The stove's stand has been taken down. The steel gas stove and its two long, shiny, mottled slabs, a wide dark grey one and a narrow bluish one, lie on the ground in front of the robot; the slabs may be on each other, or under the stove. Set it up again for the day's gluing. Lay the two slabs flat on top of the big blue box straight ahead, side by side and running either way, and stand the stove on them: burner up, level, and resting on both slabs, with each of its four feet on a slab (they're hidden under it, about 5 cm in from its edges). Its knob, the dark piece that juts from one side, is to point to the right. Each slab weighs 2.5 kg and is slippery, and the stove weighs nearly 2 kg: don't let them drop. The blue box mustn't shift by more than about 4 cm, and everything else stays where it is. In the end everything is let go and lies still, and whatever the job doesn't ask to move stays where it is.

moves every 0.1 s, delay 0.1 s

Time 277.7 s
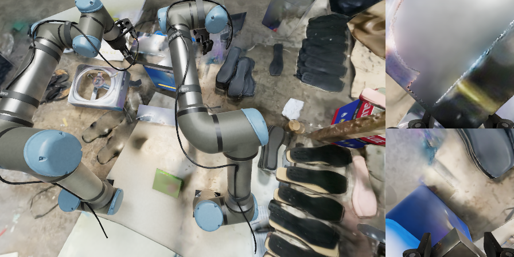C576 R500680392492600494550499413063 L411682383508600504550499414058

R495501501 L505501501
R495500501 L505501501
R495500500 L505500500
R495500500 L505500500
R495500500 L505500500
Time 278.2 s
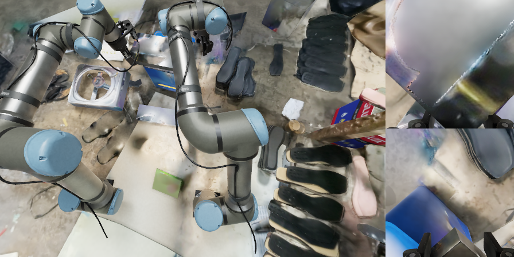C576 R500682392492600494550499413063 L411684383508600503550499414058

R495498501 L505500501
R495499501 L505500501
R495499501 L505500501
R495499501 L505500500
R495499500 L505500500
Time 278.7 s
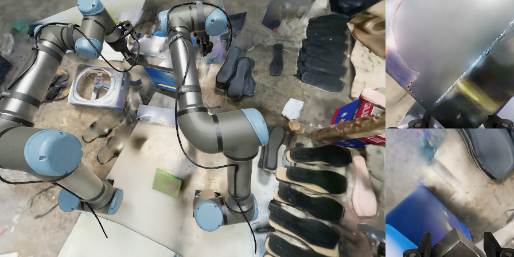C576 R500683392492600494550499413063 L411685383508600504550499414058

R495499500 L505500500
R495499501 L505500500
R495498501 L505500501
R495498501 L505500501
R495498501 L505499501
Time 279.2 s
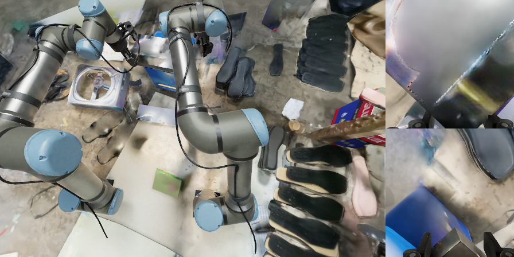C576 R500684392492600494550499413063 L411686383508600504550499414057

R495497501 L505498500
R495497501 L505498500
R495497501 L505498500
R495497500 L505497500
R495497500 L505497500
R495497501 L505497500
R495497501 L505497500
R495497501 L505497500
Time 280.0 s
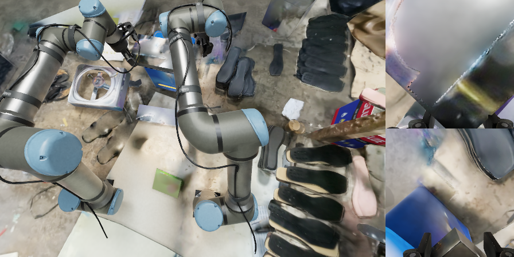C576 R500684392492600494550499413063 L411686383508600504550499414057

R495497501 L505497500
R495497501 L505497500
R495497501 L505497500
R495497501 L505497500
R495498501 L505498501
R495499501 L505499501
R495500501 L505500500
R495501500 L505501500
R495500500 L505500500
R495499500 L505501500
R496496502501500501525 L503500499500501499530
R497495502501500501525 L502499498500501499530
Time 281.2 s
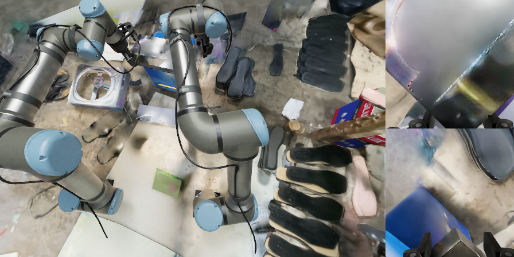C576 R500685392492600494550499413062 L411686383508600504550500414057

R497494502501500501525 L502499496501498499530
R499494501501500500518 L499498496501496499519
R500492500501500499505 L497497494502491497507
R500489499 L496496491503488496500
R500486498501500498500 L493496488505483495500
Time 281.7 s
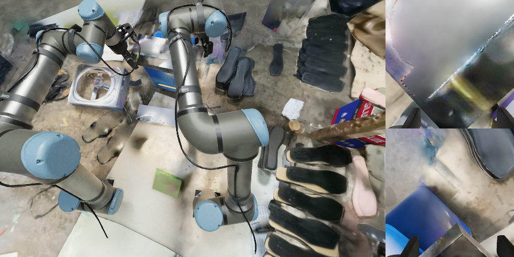C576 R499683392492600495550500413087 L411687381511599507558499418087

R499484498 L493496487505481495500
R499488499 L495497491503486496500
R500488499501500499500 L495496491504487496500
R500488499502500498500 L494496490505485496500
R500488499 L494496491504487497500
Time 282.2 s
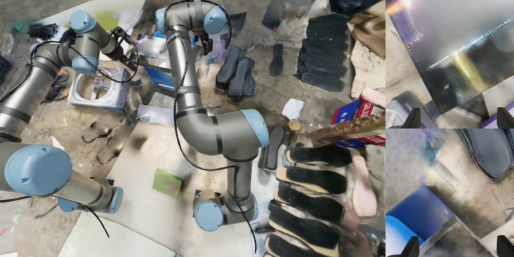C576 R499678392494600496550500413087 L408686375514598517576500435087

R500488499 L495496491504486497500
R500488499501500498500 L494497490505485497500
R500489499 L495497490505486497500
R501490495 L501497492504490498500
R502490491 L507498492504490498500
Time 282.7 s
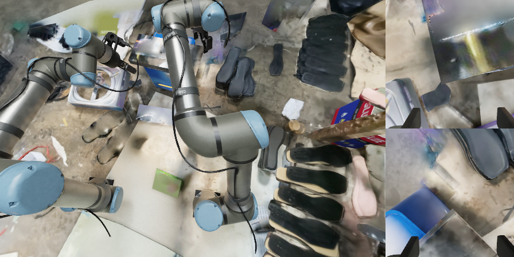C576 R499673391497600498550500413087 L406685372514596526588500452087

R503488488501500499500 L511497489505488498500
R502492492 L508497492504491498500
R502494492 L510498495502495499500
R502496491 L512499497
R503496489 L516499496502498500500
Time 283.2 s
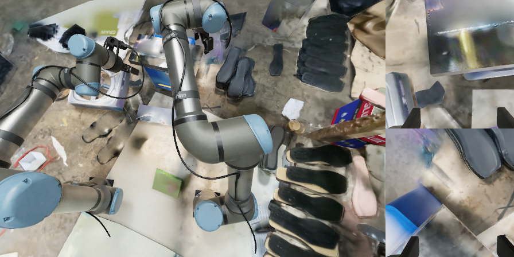C576 R500670386497600498550500413087 L411685368513594532593500463087

R504496489 L516499497
R504496489 L516500496502498499500
R504496489 L516499496501498499500
R504496489 L516500496502497499500
R503497493 L511500497
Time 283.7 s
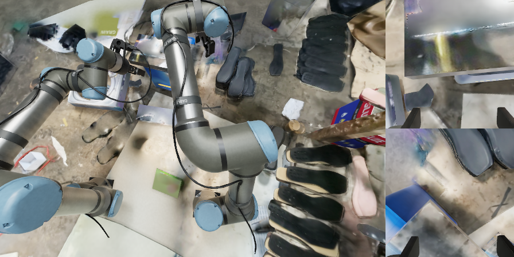C576 R502669381497600498550500413087 L418684366512593535594500466087

R503497493 L510501497
R503497492 L511500498
R504497489 L516501497501499500500
R504496489501500499500 L517500498
R504497489 L517500497501499499500
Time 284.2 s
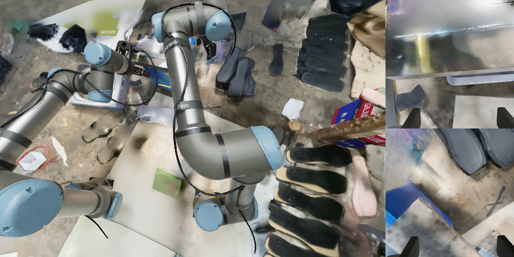C576 R503668377498600499550500413087 L424685365512592536595501468087

R504496489 L516501497501499499500
R503497489 L516499497
R503497492 L512500498
R503497492 L512501498501499500500
R504497492 L513500498
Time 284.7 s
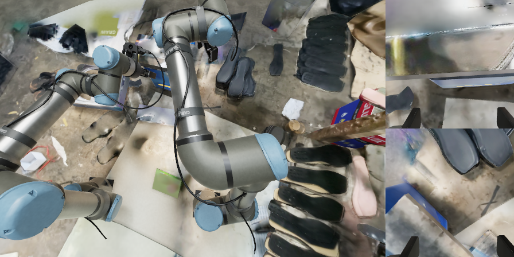C576 R504667373498600499550500413087 L430685364512592537595500469087

R504497489 L517499497
R504497489 L516500497501499500500
R504497489 L516500497
R504497489 L516500498502498499500
R504497489 L517500498
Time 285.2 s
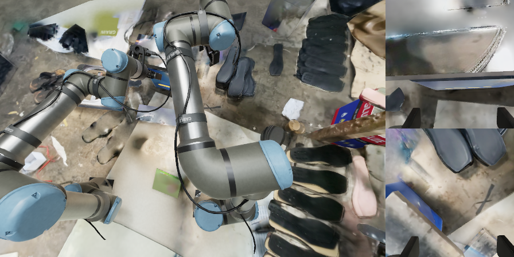C576 R506666367498600499550500413087 L438685362512591539596501470087

R503497492 L512500499
R504497491 L511501502
R504497489 L511500506
R505496485500500499500 L515500508501499500500
R505496485 L514500508
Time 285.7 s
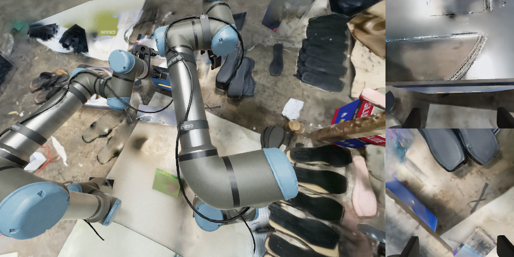C576 R507665363498600499550500413087 L443686363512591540596500471087

R504497489 L510500506
R502498492 L506500510
R502498494 L504500513
R503497492 L505500516
R503498493 L503500513
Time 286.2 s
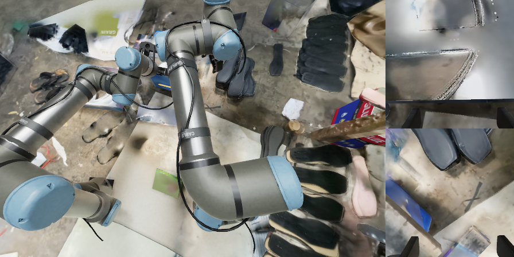C576 R508664358499600499550499413087 L447686367512590541596500472087

R502498495 L503500513
R502499495 L504500514
R502498495 L505500517
R502498496 L503500511
R502498497 L502499511
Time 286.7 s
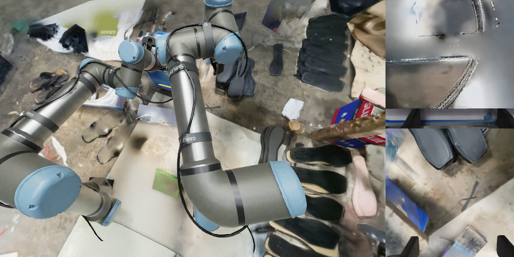C576 R509663355499600499550500413087 L449686374512590541596500472087

R502499496 L502499512
R502499495 L504499517
R502498495 L504500517
R502498495 L504500517
R503498494 L504500516
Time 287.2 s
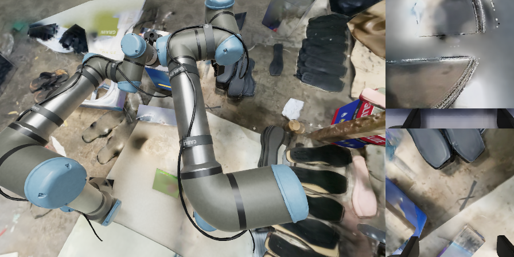C576 R510663354499600499550499413087 L450686379512590541596500472087

R503499495501500499500 L504500516
R503498495 L504500517
R502498495 L504500517
R501498495 L504500517
R501499494 L504500516
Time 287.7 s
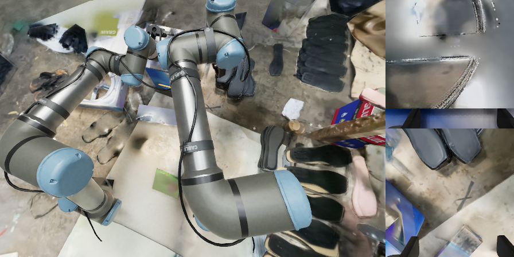C576 R511662351500600500550500413087 L453686387512590541596500472087

R501499495 L504500517
R502498494 L504500517
R502498494 L504500517
R502498495 L503500512
R501499498 L501500506
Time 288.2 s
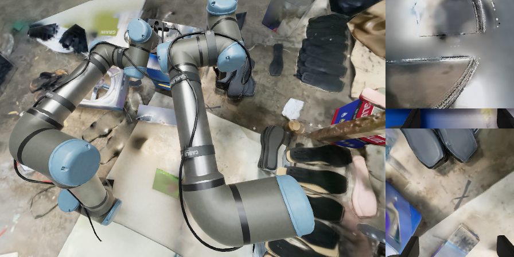C576 R511662348500600500550500413087 L455686394512590541596500472087

hold
R501499499 L497497497
R501499498 L494494492
R502499497 L492491488
R501500497 L493489488
R501500498 L494490491
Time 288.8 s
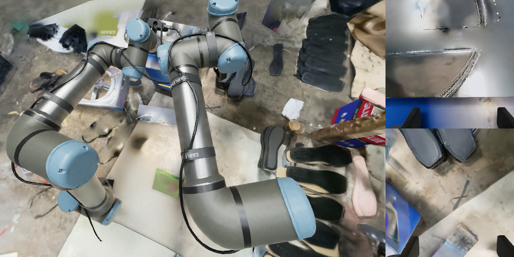C576 R512661347500600500550500413087 L453684391511591541596501472087

R501499498 L493489492
R501499498 L492487493
R501499497 L491486493
R501500497 L490486493
R501500497 L490486493
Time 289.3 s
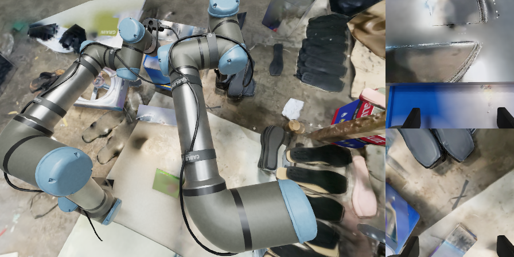C576 R512661346500600500550500413087 L449679387511590541596500472087

R501500497 L490486493
R501499498 L493488494
R501499499 L493490495
R501499499 L493490495
R500499498 L493490495
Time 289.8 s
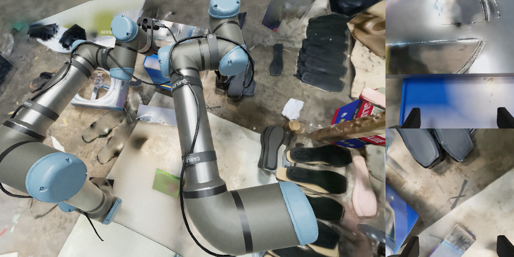C576 R512661345500600500550500413087 L446675385511590541596500472087

R500500498 L494491495
R501500498 L495492496
R501500498 L495492496
L495493496
L495494497
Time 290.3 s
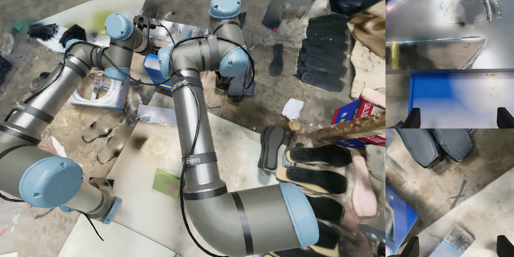C576 R513661345500600500550500413087 L444672383511590541596500472087

L496494497
R500500499 L496494498
L497494497
L497495498
R500500499 L498496498
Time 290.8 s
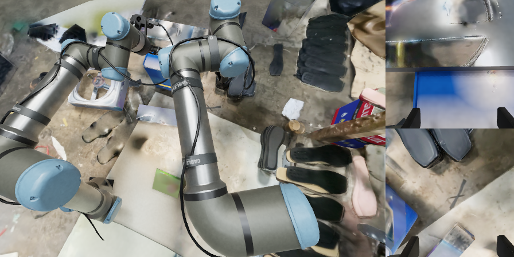C576 R513661344500600500550500413087 L442670382511590541596500472087

L498497499
L498497498
L498496498
L497496498
R500500499 L497496499
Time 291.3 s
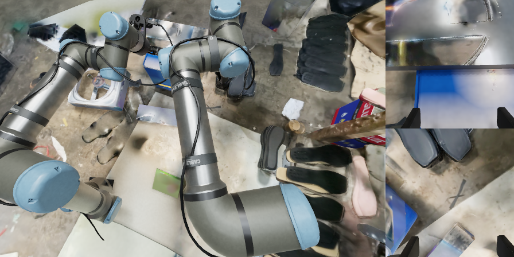C576 R513661344500600500550500413087 L442669382511590541596500472087

L498496499
L498497498
R500499500 L498496498
R500499500 L498496498
R500500499 L498496499
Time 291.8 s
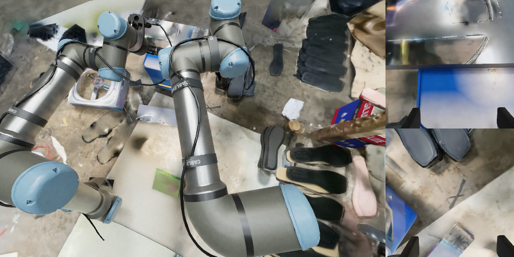C576 R513661344500600500550500413087 L441668381511590541596500472087

R500499500 L498496499
R500499500 L497496499
R500500500 L498496498
L499497499
L499498499
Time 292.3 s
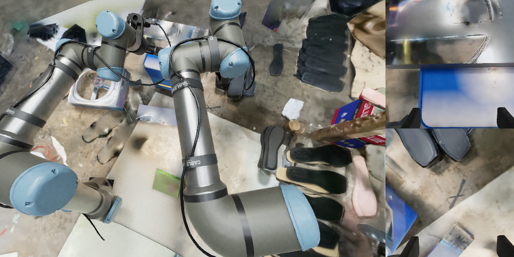C576 R513661344500600500550500413087 L440667381511590541596500472087

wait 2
R498504498 L497502496500501500500
R496509497 L495507492499502500500
R497508498 L496506493
R497507498 L496506493499503500500
R496508497500499500500 L495507492499503500500
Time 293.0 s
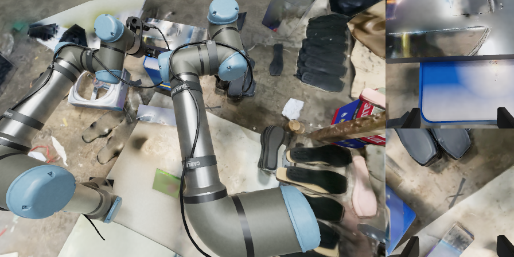C576 R512663343500600500550500413087 L439669378512591540595500470087

R494511496 L493510489498504501500
R494511496 L493509489498503501500
R494511496500499501500 L493510489498504501500
R496508497 L494507492499503500500
R495508497 L494507493499503500500
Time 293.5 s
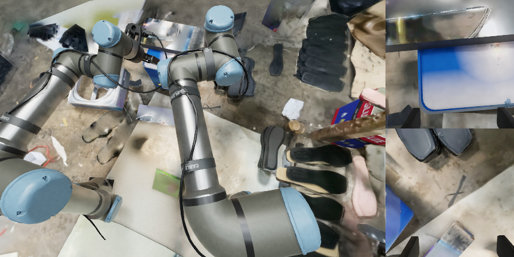C576 R510668341500600499551500414087 L436674374513592536594500465087

R495509497 L494507492499503500500
R494511496 L493510489499504501500
R494511496 L493510489499504501500
R494511496499500501500 L493510489498504501500
R494511496 L493509490498503500500
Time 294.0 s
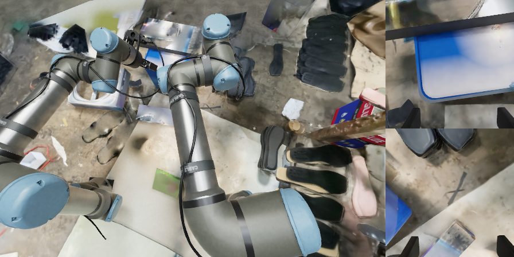C576 R507673339499600499551500414087 L433678369515593533591500459087

R494511497 L493510489498503501500
R495511497 L494509491499503501500
R495510497500499501500 L494509491499504501500
R495510496 L494508491499504500500
R494511496 L493509489499504500500
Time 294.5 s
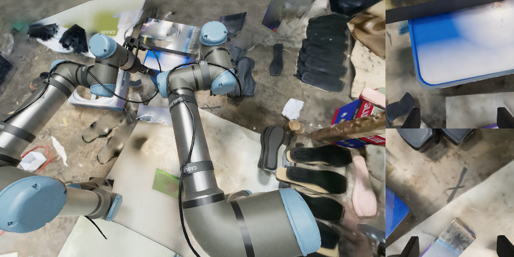C576 R505678338498600498552500414087 L430683364515594530589500454087

R493511496 L493509490499503501500
R493511496 L493510489498503501500
R494511496500499501500 L493510490498504501500
R494511496 L493510489498504501500
R495510497 L493509490499504501500
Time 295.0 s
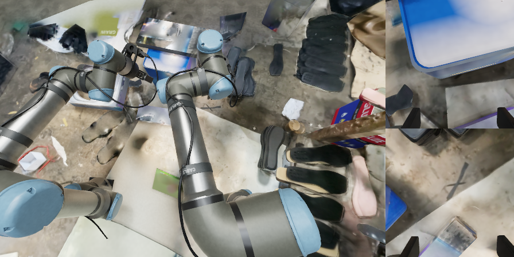C576 R502684336497600498553500415087 L427688359516595526586500449087

R494510497 L494509490499503501500
R495510496499500501500 L493510490499503501500
R494511496 L493510490499503501500
R494512496 L493510490499504501500
R494513496 L493509490498504501500
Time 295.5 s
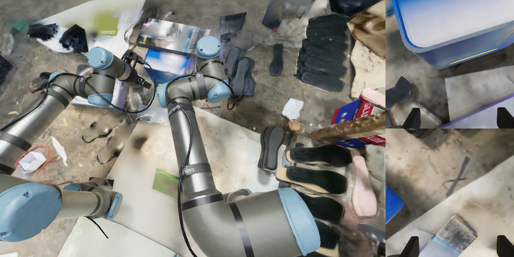C576 R500688335496600498553500415087 L425692355515596524583500445087

R494513496500499501500 L493510489498504501500
R494512496 L493510489498504501500
R494510497 L494510490499503501500
R494510497 L494509491499503501500
R494510497 L493509490499503501500
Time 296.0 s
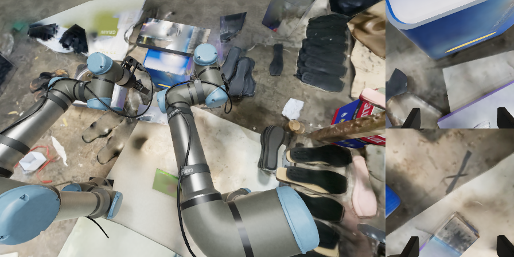C576 R497693333496600498553500415087 L421697350515597520580500440087

R494512496499499501500 L493510489499504501500
R494512496 L493510489499504501500
R494512496 L493510490499504501500
R494512496 L493509490499504501500
R494512496 L493510490499504501500
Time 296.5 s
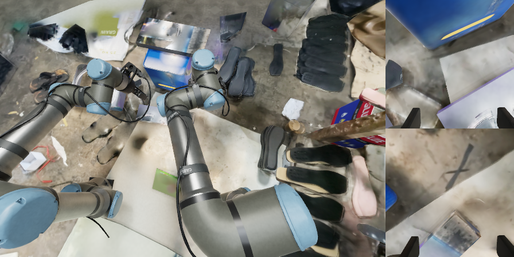C576 R495699331495600497554500416087 L418702345515597517576500435087

R494512496 L494509490499503501500
R494512496 L493509491499503501500
R494512497499499501500 L493509490499503501500
R494512497 L493510490499504501500
R494513496 L493510490499504501500
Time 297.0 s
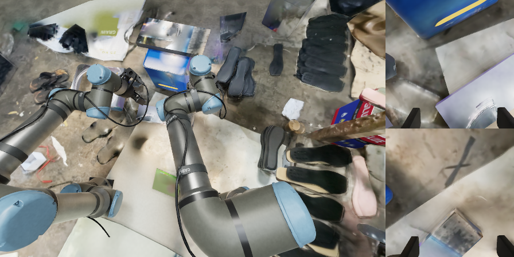C576 R493703330495600496555500416087 L416706340514598515573500431087

R494513496 L493510490499504501500
R495513496 L493510490499503502500
R495512496 L493511490499503502500
R495512496499499501500 L493510491499503501500
R494512497 L494510491499504501500
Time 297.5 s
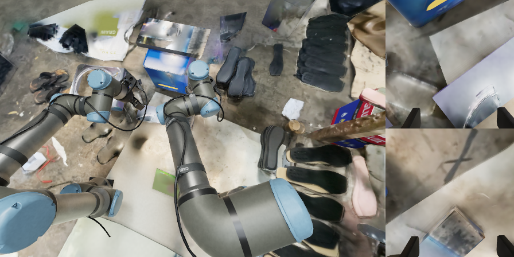C576 R490709328494600496555500416087 L412711336512598512569500427087

R495514497 L495510491499503501500
R495515497 L495512491499503501500
R495515496 L494513491499503501500
R495514497 L494513492499503501500
R495515496 L494513492499503501500
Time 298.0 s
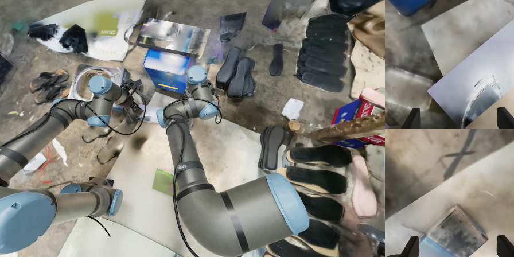C576 R488715326494600495556500417087 L410716331511599510564500423087

R495515497499500501500 L494512492499503501500
R495513497 L494512492499503501500
R496512498 L495511493499503501500
R497511498 L496511494
R497511498 L497510495499502501500
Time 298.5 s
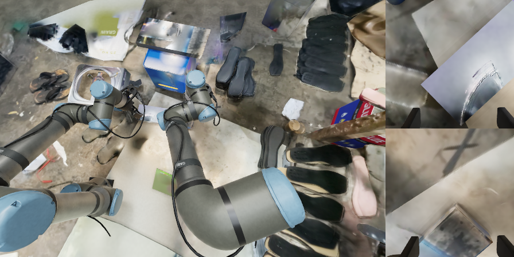C576 R486721325493600495556500417087 L408721328511599508561500421087

R497510498500499501500 L497509496
R497509498 L497508496
R498508498 L497508496500501501500
R498508498 L497508497
R498507498 L498507497
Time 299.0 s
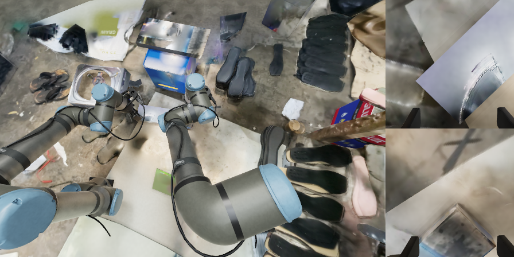C576 R485724325492600495556500417087 L406724326510599507560500420087

R498507499 L499506497499501500500
R499506499 L498505497
R499505499 L498505498499501501500
R498504499 L498505498
R498503499 L499503499
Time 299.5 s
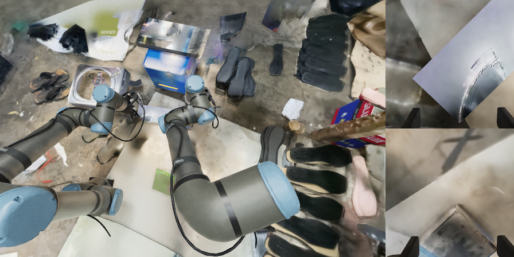C576 R485727324492600495556500417087 L406727325509599506559500419087

R499504499 L500503499
R499504499 L500503499500501500500
R499504500 L499504498
R499503499 L499503498
R499503499 L499503498
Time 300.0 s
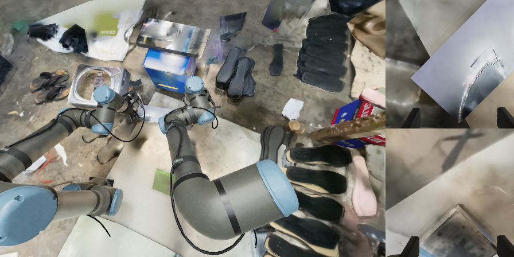C576 R485728324492600495556500417087 L405728324509599506558500419087

R499503499 L499503499
R499503500 L499503499500501500500
R499504499 L499503499
R499504499 L499503499
R499504499 L499504499
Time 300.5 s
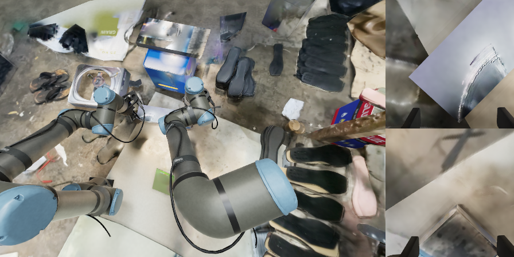C576 R484729324492600495556500417087 L405729324509599506557500418087

R499503500 L499504499
R498503499 L499504498499501500500
R499502499 L499502499
hold
hold
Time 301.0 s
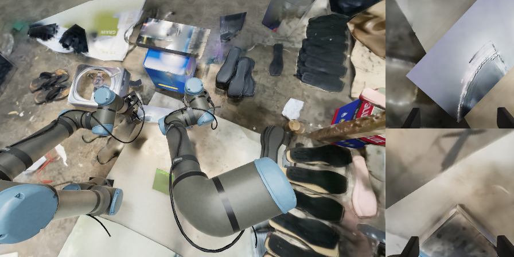C576 R484730323492600495556500417087 L405730323509599506557500418087

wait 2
R500505500 L500505500
R500510500 L500510500
R500514501 L501515500
R500515501 L501517499
R500516501 L501517499
